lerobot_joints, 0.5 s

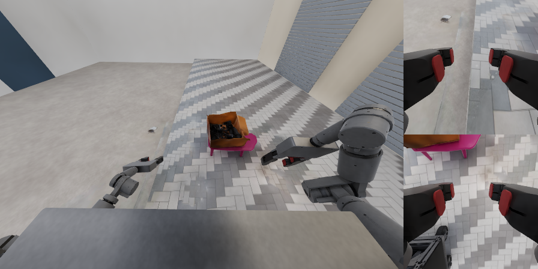R joints 148 -75 67 112 43 -140 -133, 512 -447 380, 28 -2 -96, -7 -100 0, 106. L joints -81 -91 107 -96 22 43 -28, 697 410 126, 73 0 -68, 1 -100 1, 106. Torso joints 39. Base. Camera 135 -3 976, 72 0 -70, 1 -100 1
{"right_j1.pos": 148.4, "right_j2.pos": -74.6, "right_j3.pos": 66.6, "right_j4.pos": 111.5, "right_j5.pos": 42.6, "right_j6.pos": -140.1, "right_j7.pos": -132.7, "right_grip.pos": 100, "left_j1.pos": -81.0, "left_j2.pos": -91.3, "left_j3.pos": 106.7, "left_j4.pos": -96.1, "left_j5.pos": 21.6, "left_j6.pos": 43.3, "left_j7.pos": -28.5, "left_grip.pos": 100, "t1.pos": 39.0, "forward.pos": 0.0, "left.pos": 0.0, "turn_left.pos": 0.0}

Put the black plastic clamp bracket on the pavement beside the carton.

{"right_j1.pos": 148.4, "right_j2.pos": -74.6, "right_j3.pos": 66.6, "right_j4.pos": 111.5, "right_j5.pos": 42.6, "right_j6.pos": -140.1, "right_j7.pos": -132.7, "right_grip.pos": 100, "left_j1.pos": -81.0, "left_j2.pos": -91.3, "left_j3.pos": 106.7, "left_j4.pos": -96.1, "left_j5.pos": 21.7, "left_j6.pos": 43.3, "left_j7.pos": -28.5, "left_grip.pos": 100, "t1.pos": 39.0, "forward.pos": 22.5, "left.pos": 10.0, "turn_left.pos": 0.0}
